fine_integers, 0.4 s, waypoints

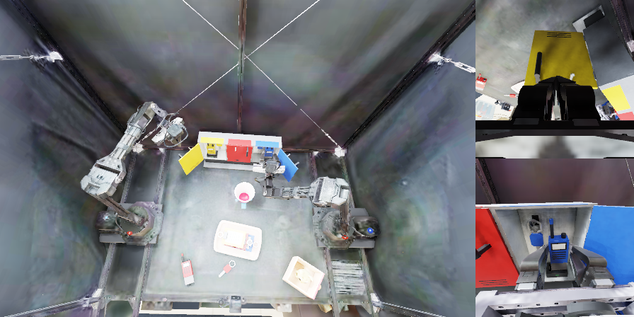R 340 -151 167, 100 -5 -1, -5 -100 1, 40. L 309 276 275, -28 -36 -89, 79 -62 0, 0. Camera -177 9 1139, 44 0 -90, 2 -100 1
34046,-15095,16735,21986,-454,21761,3981,30891,27567,27547,25818,12536,-6211,0

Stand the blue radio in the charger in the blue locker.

34194,-14659,16906,22054,-650,21910,0,30902,27568,27552,25815,12538,-6197,0
